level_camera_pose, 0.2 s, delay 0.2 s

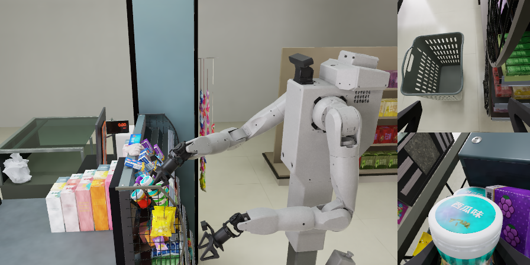R -204 732 1330, -65 56 -52, -47 25 85, 51. L 12 1007 1246, -77 62 -16, -9 14 99, 89. Base. Camera 846, 0 34 94, 100 0 0
R449683583435556448453525585051 L503752561423562484491514599089 B500500500

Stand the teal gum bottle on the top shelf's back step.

R462679592432552449453522585040 L503752562423562484491514599089
